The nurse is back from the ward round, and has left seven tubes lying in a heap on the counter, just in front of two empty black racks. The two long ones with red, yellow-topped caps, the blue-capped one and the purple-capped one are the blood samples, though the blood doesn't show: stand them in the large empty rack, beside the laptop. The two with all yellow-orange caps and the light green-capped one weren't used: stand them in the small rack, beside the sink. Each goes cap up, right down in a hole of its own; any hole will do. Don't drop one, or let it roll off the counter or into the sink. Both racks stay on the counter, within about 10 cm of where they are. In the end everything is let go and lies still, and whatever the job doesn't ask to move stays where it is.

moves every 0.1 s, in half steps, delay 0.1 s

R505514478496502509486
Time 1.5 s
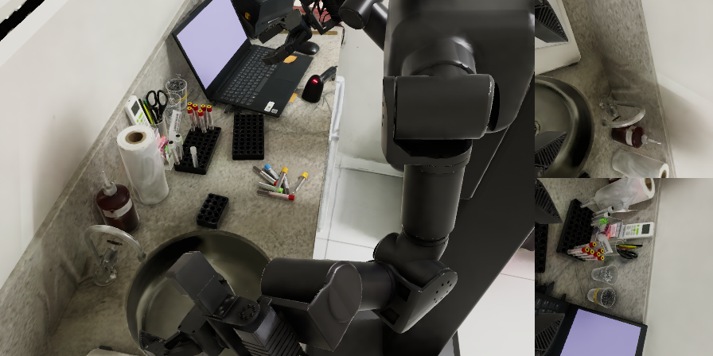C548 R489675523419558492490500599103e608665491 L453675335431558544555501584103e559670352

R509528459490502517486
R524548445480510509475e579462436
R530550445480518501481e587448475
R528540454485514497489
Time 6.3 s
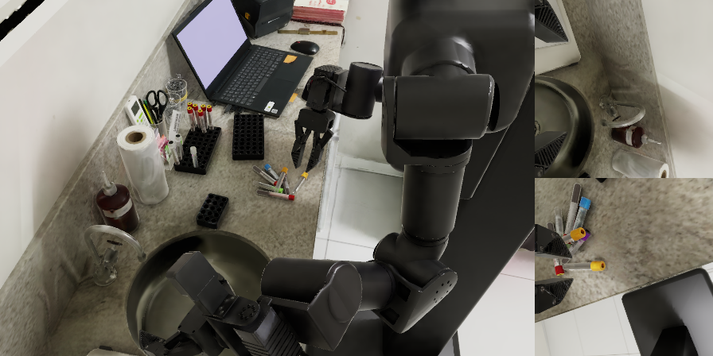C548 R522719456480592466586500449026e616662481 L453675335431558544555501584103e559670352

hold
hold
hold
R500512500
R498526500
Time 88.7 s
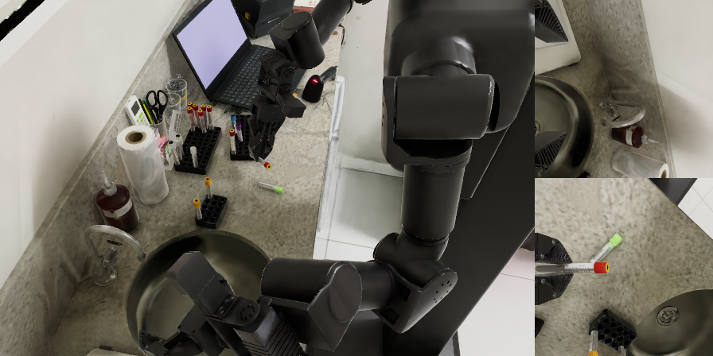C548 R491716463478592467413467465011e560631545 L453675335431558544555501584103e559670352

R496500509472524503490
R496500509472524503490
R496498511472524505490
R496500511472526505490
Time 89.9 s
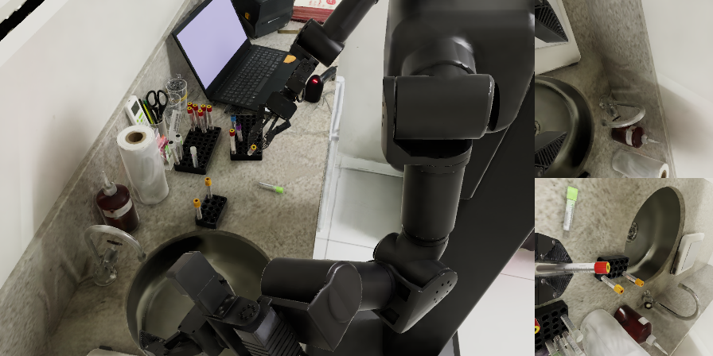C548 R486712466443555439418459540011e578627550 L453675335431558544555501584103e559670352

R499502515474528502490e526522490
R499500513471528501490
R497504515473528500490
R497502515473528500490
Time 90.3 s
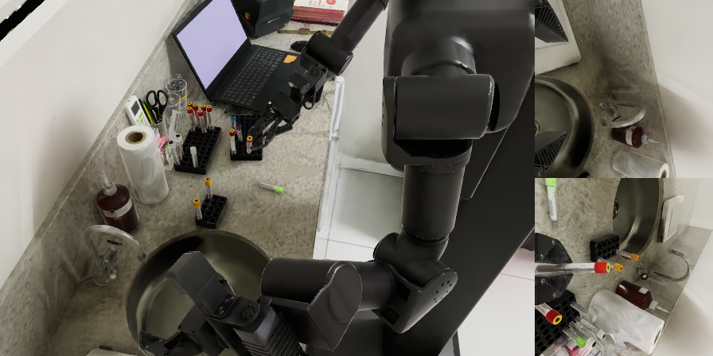C548 R485711469430542443429468563011e582631548 L453675335431558544555501584103e559670352

R497502515473528500490
R496502519473528500490
R496502519473528500490
R495506524475528498490
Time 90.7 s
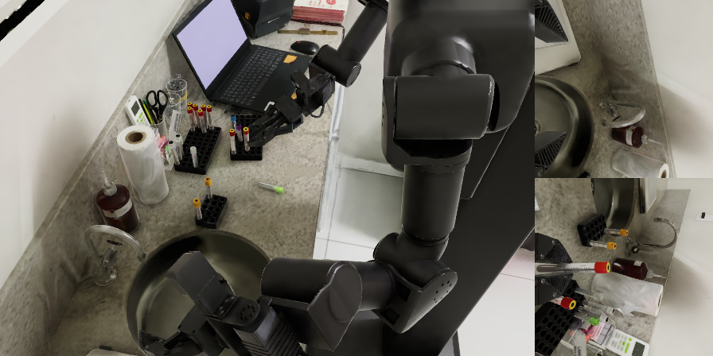C548 R483710473418531451444481581012e585636545 L453675335431558544555501584103e559670352

R495508522477526497490
R497508515485518499490
R498510511490512500490
R497508513492510500490
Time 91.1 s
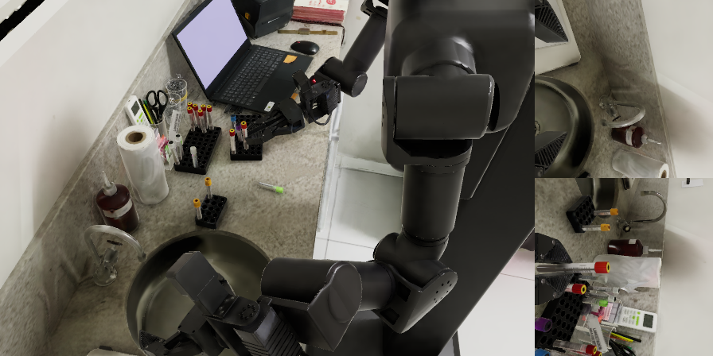C548 R482711476412525460457493590012e587640541 L453675335431558544555501584103e559670352

R496508511494508499490
R496506511494508499490
R495508512494508499490
R496508511494508499490
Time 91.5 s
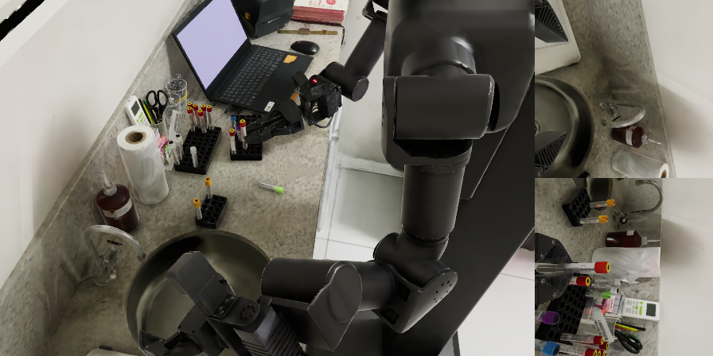C548 R481712479410524464463498593012e587642540 L453675335431558544555501584103e559670352

R498506507496506501490
R499504502
hold
hold
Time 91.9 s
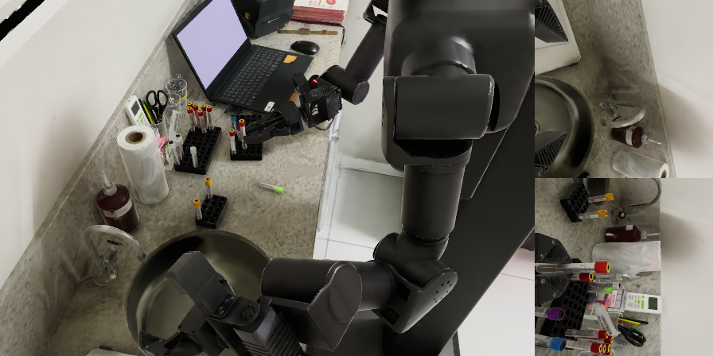C548 R481713480409523466465500594012e588644538 L453675335431558544555501584103e559670352

hold
R500504502
R502510501
R504512501
R504512499
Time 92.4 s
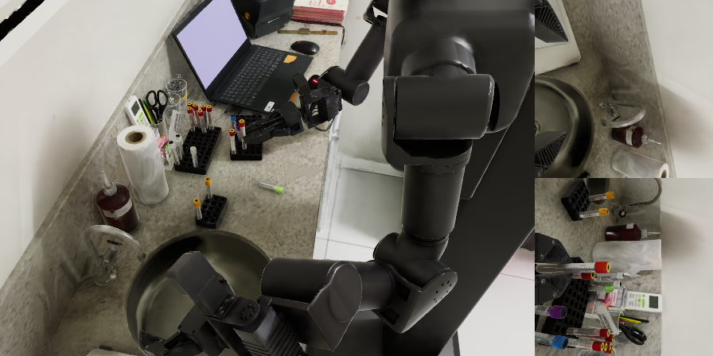C548 R481714480408522467466500594012e588644538 L453675335431558544555501584103e559670352

R504514499
R503514497
R503512497498498499490
R503510497
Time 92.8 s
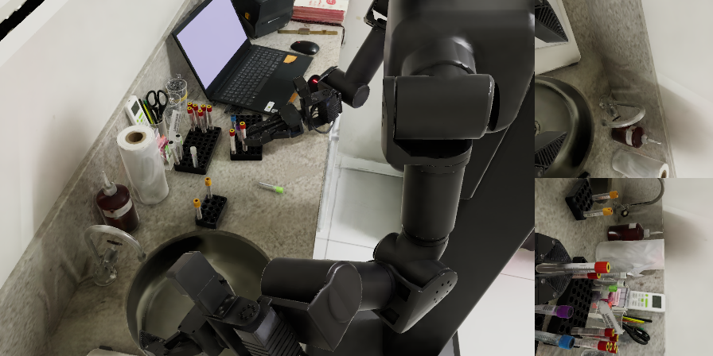C548 R481716481408522467466500594012e588646537 L453675335431558544555501584103e559670352

R502512500
R501514498
R501514498
R501512498
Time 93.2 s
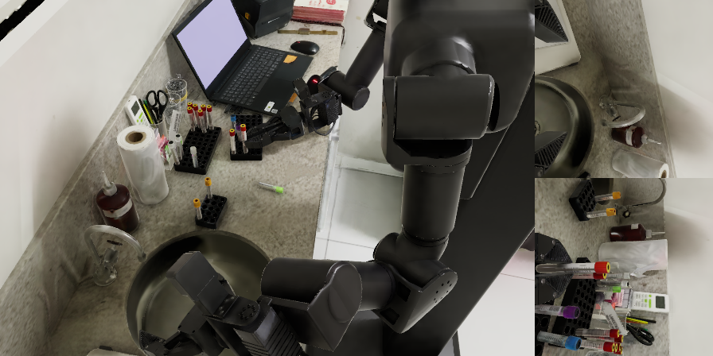C548 R482718481409522466465501594012e587647535 L453675335431558544555501584103e559670352

R500512498
R500514498
R499512496
R499512496
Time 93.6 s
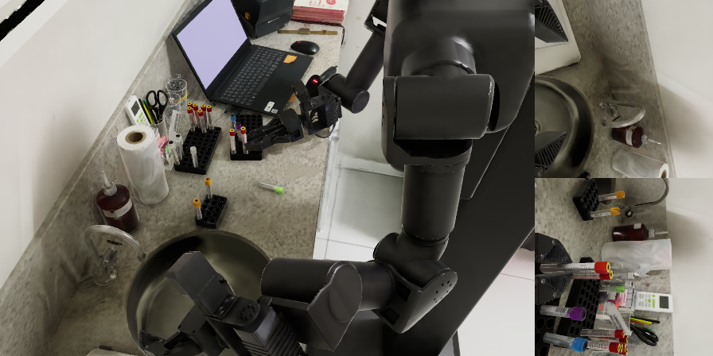C548 R482721481409523466466501594012e587649534 L453675335431558544555501584103e559670352

R499512496
R500508498
hold
hold
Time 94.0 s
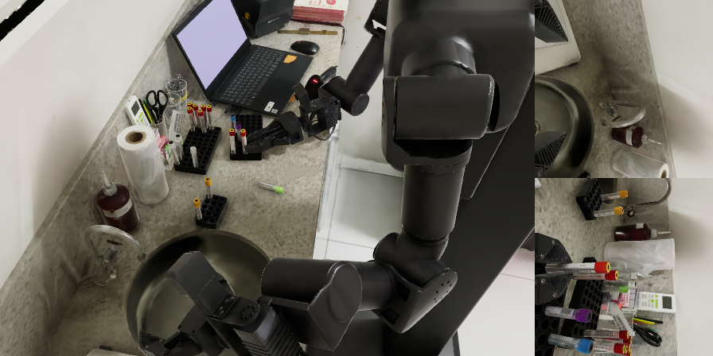C548 R481723481409523466466501594012e587650532 L453675335431558544555501584103e559670352

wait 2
R501500498500500500514
R501500498500500500513
R502500500500500500511
R502500501
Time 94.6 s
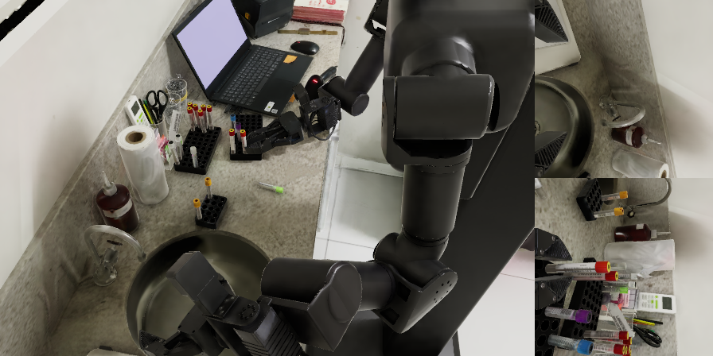C548 R481723480409523466465501594019e587651532 L453675335431558544555501584103e559670352

R514498505
R525498509
R538492513
R544486514
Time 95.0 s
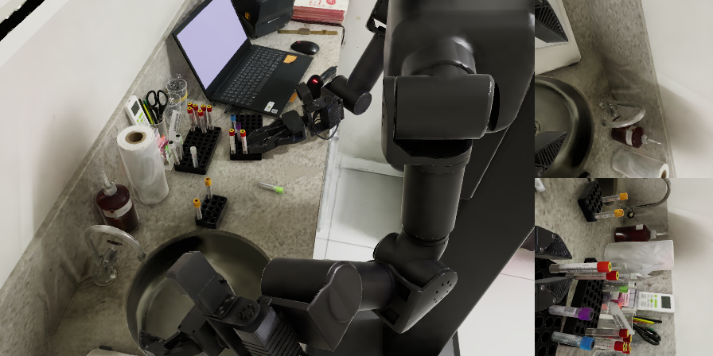C548 R484722481409522466465501594023e588649534 L453675335431558544555501584103e559670352

R543484508508490498500
R541484498516478498500
R529484485521472501500
R522486472522470505500
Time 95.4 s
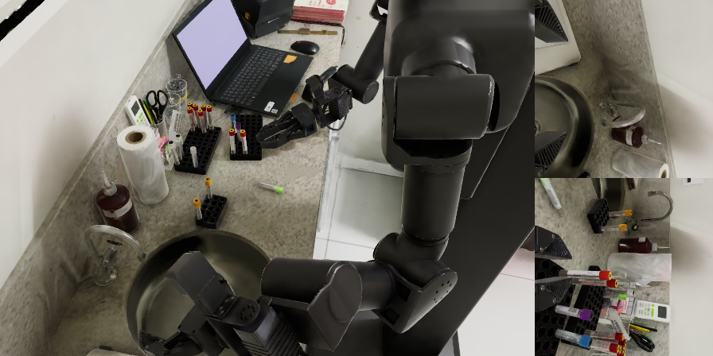C548 R492719482411525461459496591023e590643539 L453675335431558544555501584103e559670352

R512486462520468507500
R505490462520468507500
R499490463520470507500
R497492464522470507500
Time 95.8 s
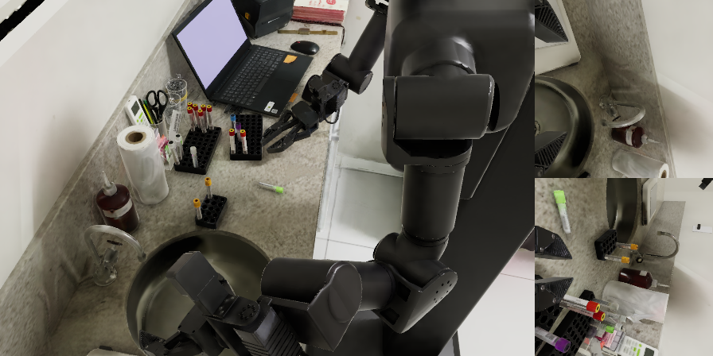C548 R496717474423529444438479575023e588638543 L453675335431558544555501584103e559670352

R498492466524468507500
R496492468524468507500
R495492470524470505500e492488508
R495492472524472505500e491490506
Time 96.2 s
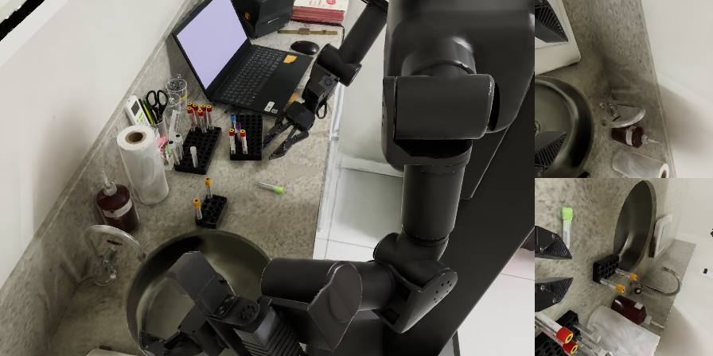C548 R496717467434536434425467557023e585635545 L453675335431558544555501584103e559670352

R494492477524474505500
R494494477525472502500
R492492477526472504500
R493490479526472504500
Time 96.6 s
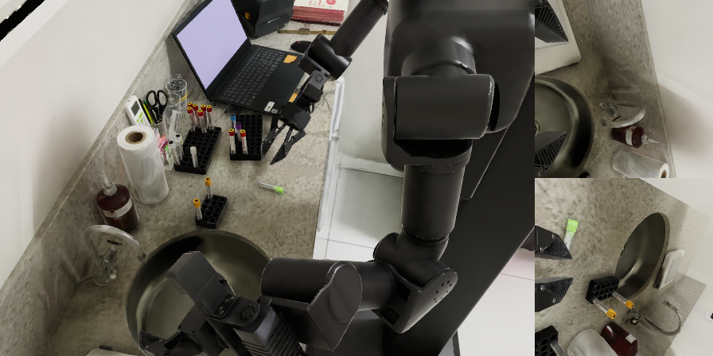C548 R497718461448548429416458533023e582633547 L453675335431558544555501584103e559670352

R495492481528472504500
R496492482528474504500
R496492482528474504500
R497494480528472504500
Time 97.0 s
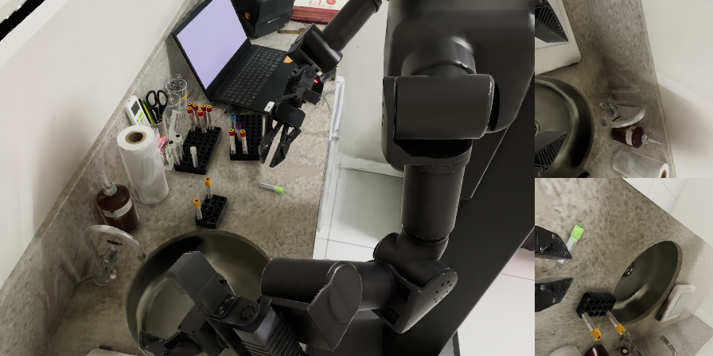C548 R497718457463563432412452503023e578632547 L453675335431558544555501584103e559670352

R495492481526474504500
R496492482526474504500
R498494484528474504500
R496494484528476504500
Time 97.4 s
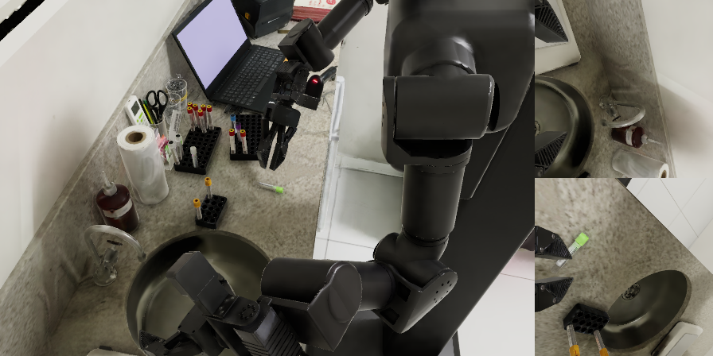C548 R498718455475576440415453476023e572633546 L453675335431558544555501584103e559670352

R498492484528476504500
R498492484528474504500
R499494486528474506500
R497496488528474506500e468524477
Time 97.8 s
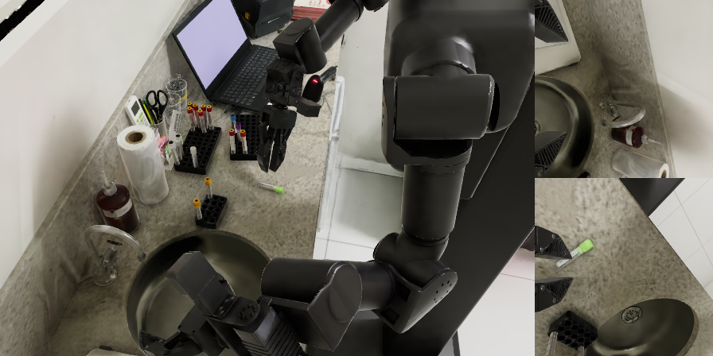C548 R498718453483587454423459451023e566637543 L453675335431558544555501584103e559670352

R501496487528474504500
R501494485526476504500
R500494490526476506500
R502496489528474506500
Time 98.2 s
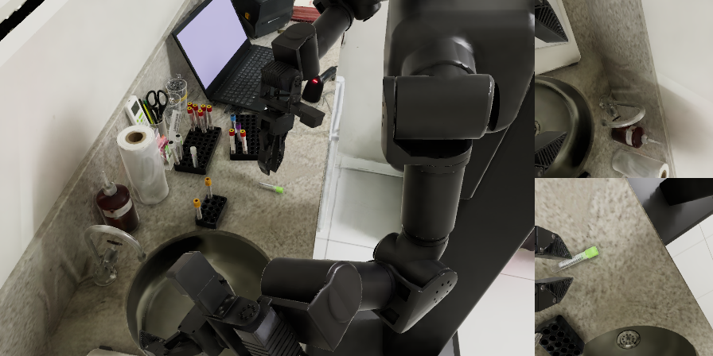C548 R499718452487595471434470431023e558641538 L453675335431558544555501584103e559670352

R502496491528474506500
R502496491528474506500
R501498496528476506500
R501498494529474508500
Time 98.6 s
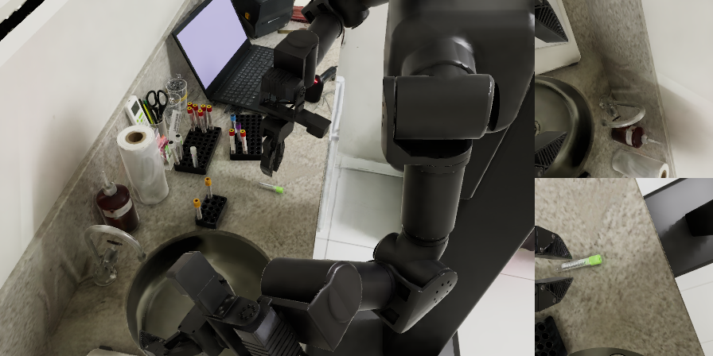C548 R499717451487599490449484415023e550643532 L453675335431558544555501584103e559670352

R501500496528476506500
R503500495524478505500
R499504496513488503500
R500510498
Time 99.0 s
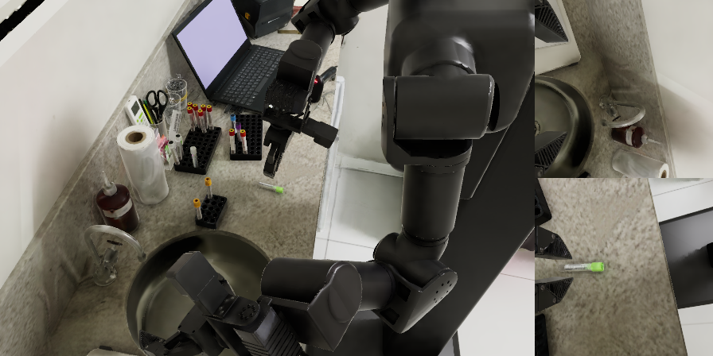C548 R500717450484599505464498407023e543645527 L453675335431558544555501584103e559670352

R499512502
R500512502e490492502
R502512500e490490502
R499506502
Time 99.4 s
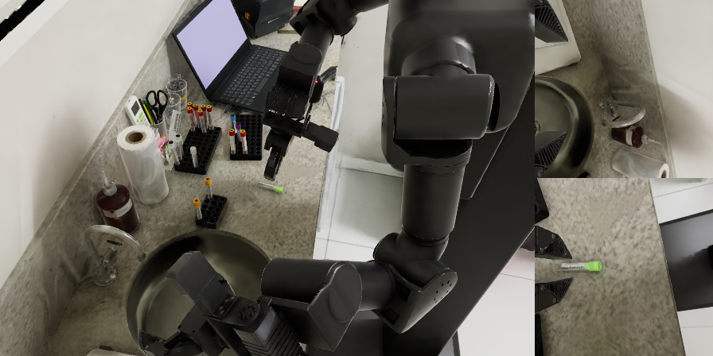C548 R500719450484599505464499407023e542645526 L453675335431558544555501584103e559670352

R499502502
hold
hold
R497512503
R495524503
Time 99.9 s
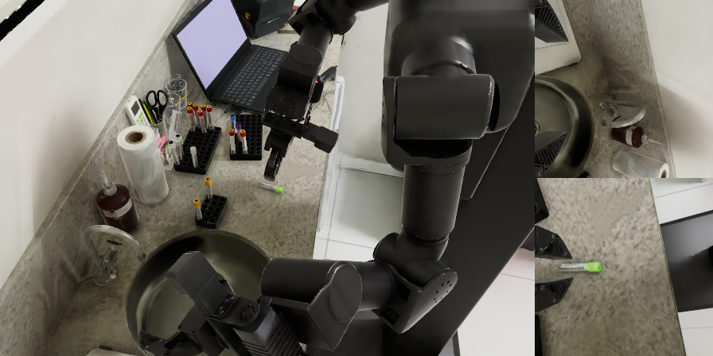C548 R500720450483598506464499407023e541644526 L453675335431558544555501584103e559670352

R497534505
R502538501
R502538501
R500534502
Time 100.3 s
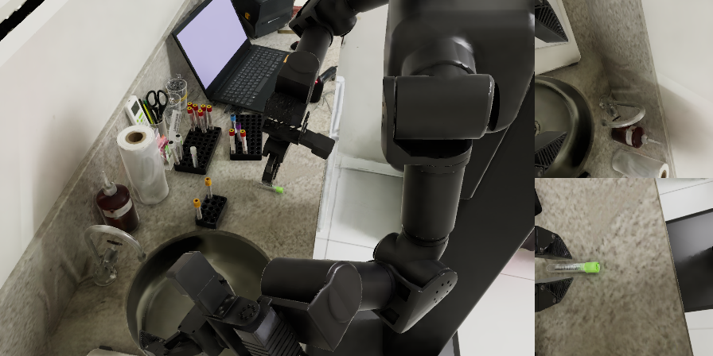C548 R499726451483598506464499407023e542645525 L453675335431558544555501584103e559670352

R499526502
R500522502
R502514500
R502510500
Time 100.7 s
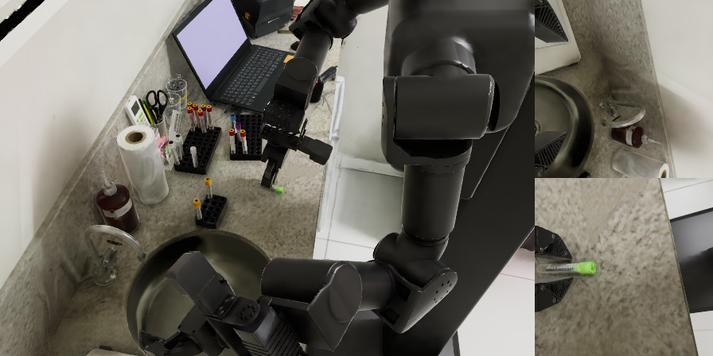C548 R498731451483598506464499407023e542646524 L453675335431558544555501584103e559670352

R501506498500500500495
R502504500500500500495
R504502499500500500477
R502500500500500500479
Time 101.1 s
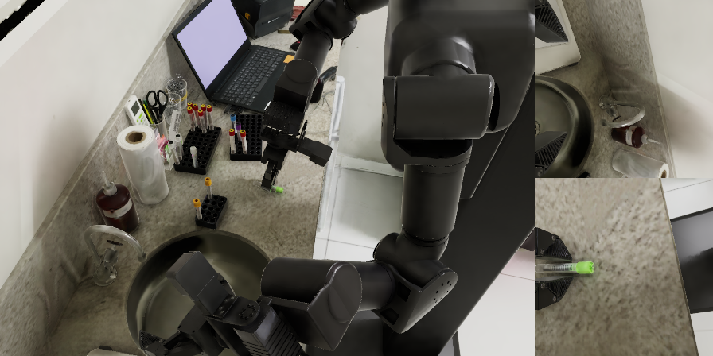C548 R498732451483598506464499407016e542646524 L453675335431558544555501584103e559670352

R502500500500500500487
R502500500500500500489
R502490500500500500489
R502480500500500500489
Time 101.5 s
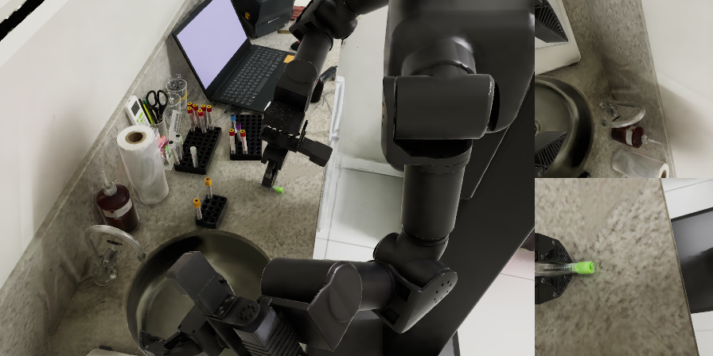C548 R498732451483598506464499407011e542646524 L453675335431558544555501584103e559670352

R500462500
R496448501
R492440500
R492440502
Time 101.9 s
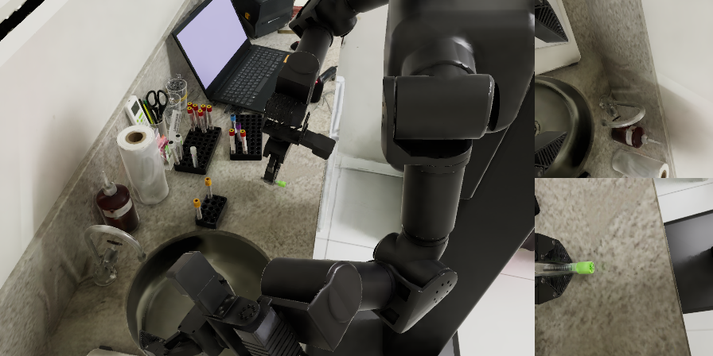C548 R499725451484598506464500407011e542645525 L453675335431558544555501584103e559670352

R492462502
R494484499e491488504
R496496501e490492502
R496498501
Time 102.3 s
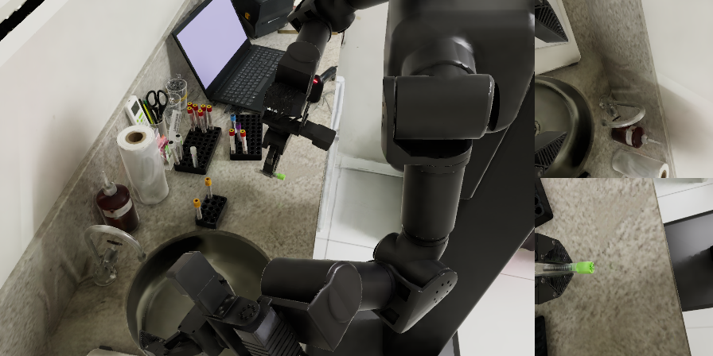C548 R499719451483598506464499407011e541643527 L453675335431558544555501584103e559670352

hold
hold
R497498495491508496490
R493496489480516494490
R487496491474522494490
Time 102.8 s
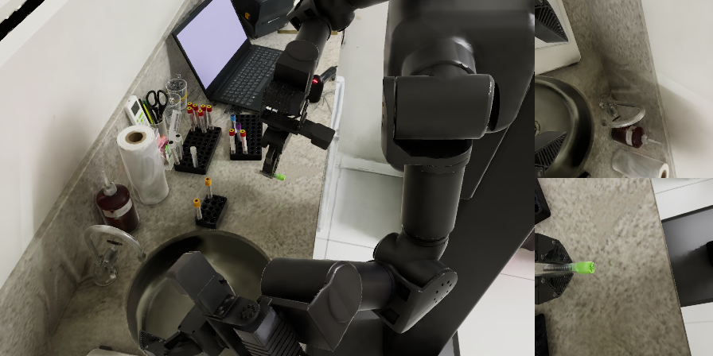C548 R498719450485599502461496408011e541642528 L453675335431558544555501584103e559670352

R491496490471524492490
R489496490471526492490
R489496488471526490490
R487496487471526492490
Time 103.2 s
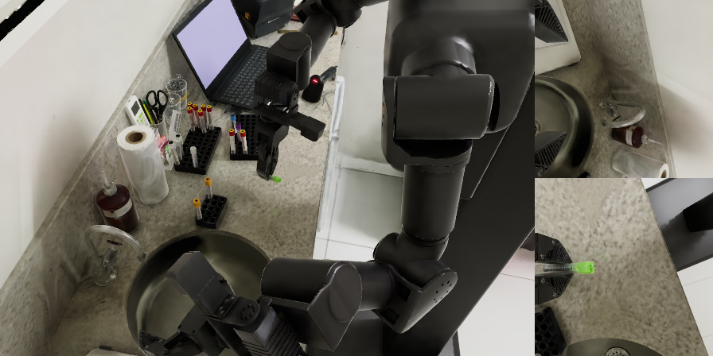C548 R496717447489598483445480419011e546642532 L453675335431558544555501584103e559670352

R483496490471526492490
R487496489471526492490
R483496490472526494490
R485496487471526492490
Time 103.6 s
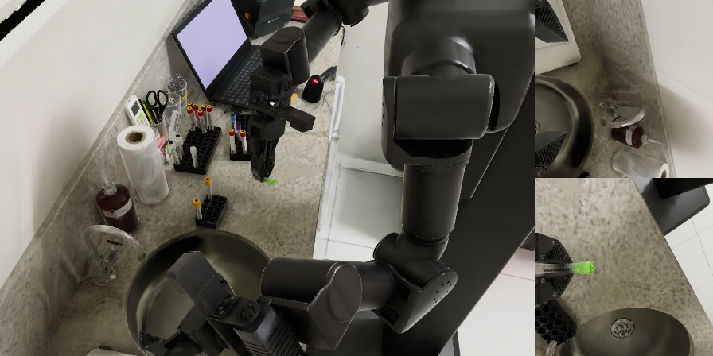C548 R493716443489593464431467436011e552642534 L453675335431558544555501584103e559670352

R483496490473526492490
R481496490474526494490
R483496488472528494490
R483496488471528492490
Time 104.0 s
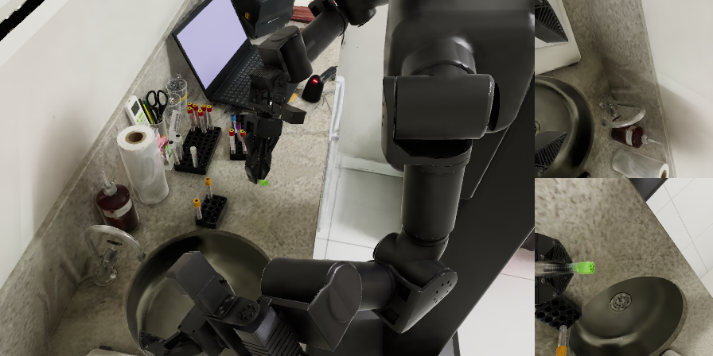C548 R490714439485584447419459457011e557643536 L453675335431558544555501584103e559670352

R483498488473526492490
R480498486474526494490
R482496484472526494490
R482496484472528494490
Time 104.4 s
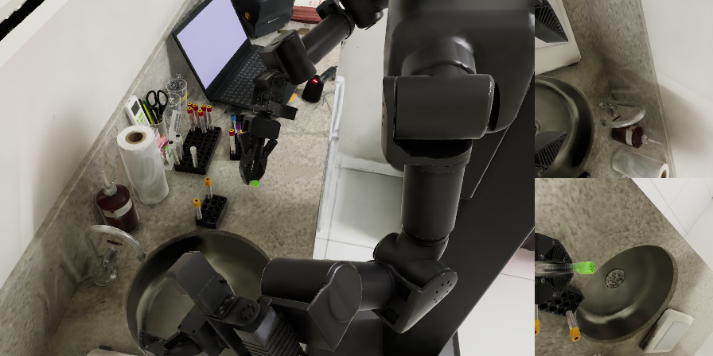C548 R486713437478574436412456479011e561645536 L453675335431558544555501584103e559670352

R480496484472528494490
R481498482473526492490
R481498482473526492490e531530476
R479498482472528494490e532532472
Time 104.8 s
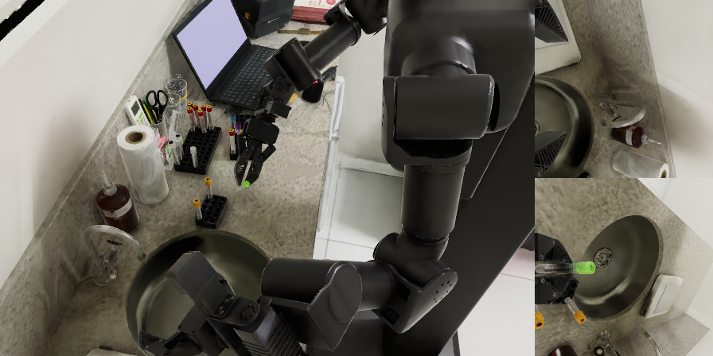C548 R481711433466560427409459509011e567649533 L453675335431558544555501584103e559670352

R479500482471530492490
R479502482473528492490
R477500481474528494490
R475502483473528492490
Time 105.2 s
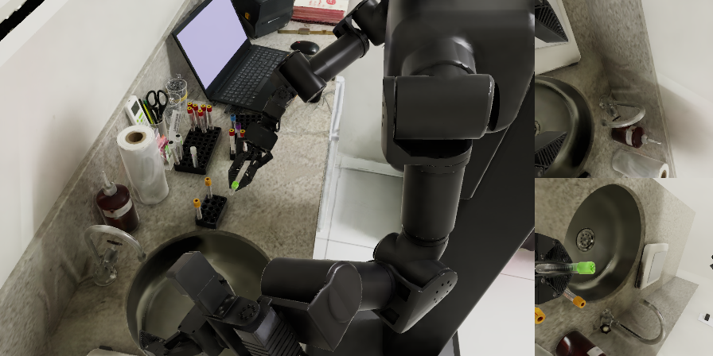C548 R476709429453546425412467535011e572655528 L453675335431558544555501584103e559670352

R477504483473528492490
R473504484473528492490
R475508483473528490490
R476510487475526491490
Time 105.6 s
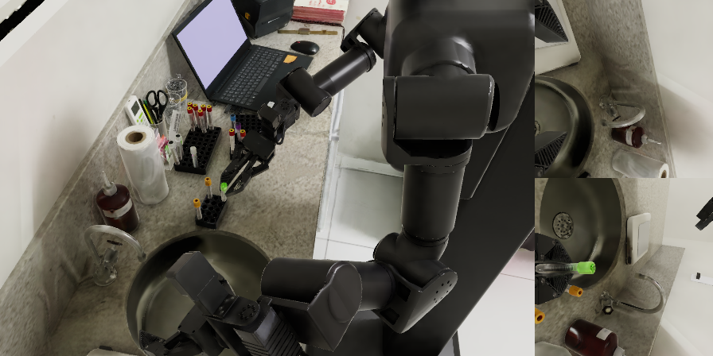C548 R470709426440535428420480557011e576660520 L453675335431558544555501584103e559670352

R483512488480522493490
R486510491484518494490
R490506494491510496490
R491506498493508498490
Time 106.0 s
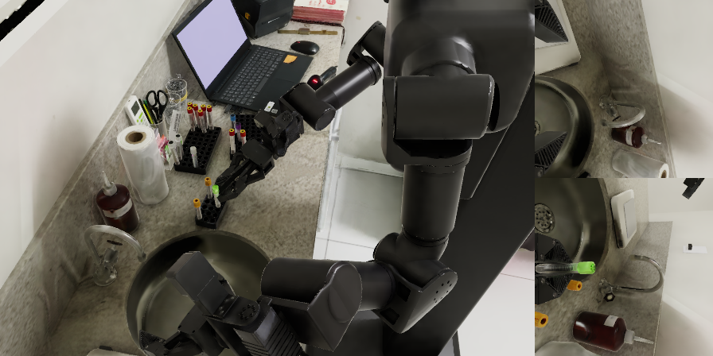C548 R467711424432529433429492570011e579664513 L453675335431558544555501584103e559670352

R489506498493510498490e509510475
R491510496491510496490
R491510496491510496490
R489510498493510496490
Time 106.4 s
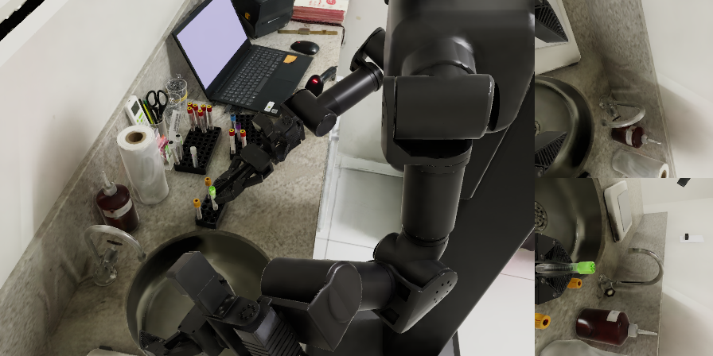C548 R465712423428527436433497574011e580666509 L453675335431558544555501584103e559670352

R493504498495506497490
hold
hold
hold
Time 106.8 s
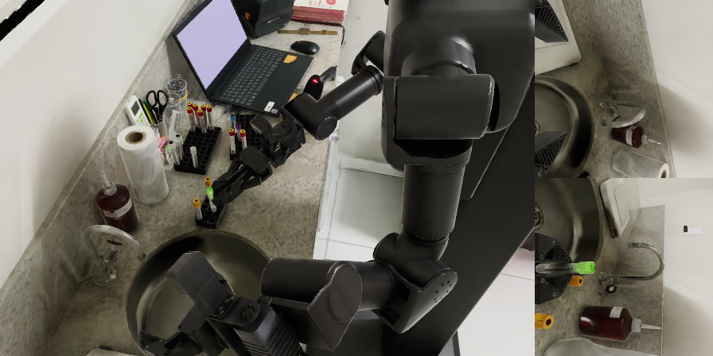C548 R463713423426526438435500576011e580667506 L453675335431558544555501584103e559670352

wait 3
R500506500
R502510500
R502512500
R502512500
R503514497
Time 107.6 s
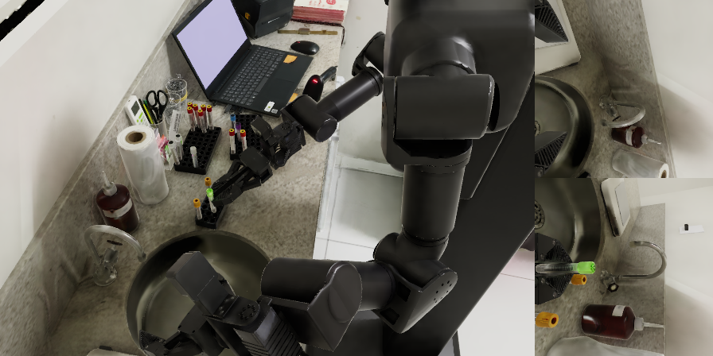C548 R463714423426526438436500577011e580667506 L453675335431558544555501584103e559670352

R503514495
R503512495
R501510498
R499510496
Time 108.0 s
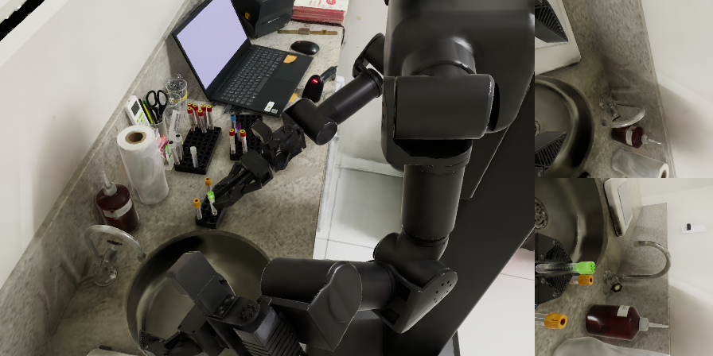C548 R464717423426526438436500577011e579668505 L453675335431558544555501584103e559670352

R499510496
R501510496
R501512496
R501512494
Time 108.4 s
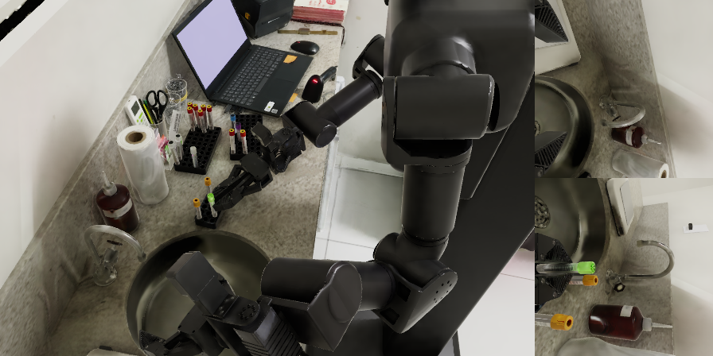C548 R463719423426526438436500577011e579668504 L453675335431558544555501584103e559670352

R499512496
R499512496
R501512496
R501510494
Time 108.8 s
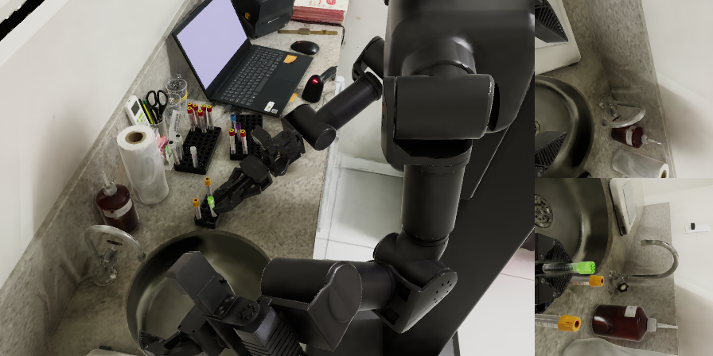C548 R463722423426526438436500577011e578668502 L453675335431558544555501584103e559670352

R501506496
R501504498
R501504498
R501504498
